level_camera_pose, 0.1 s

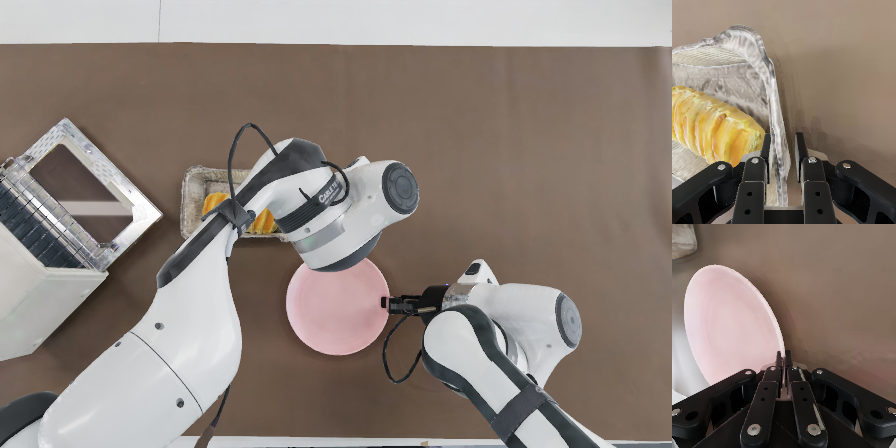R 96 840 -56, -58 81 1, 81 58 -1, 5. L -87 843 120, -49 87 3, 87 49 -5, 22. Camera 874, 0 99 11, 100 0 0
R524710236442581501581558499005 L478711280451587503587549495022

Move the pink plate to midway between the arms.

R524712237443582501582557499026 L477710279451587503587549495022
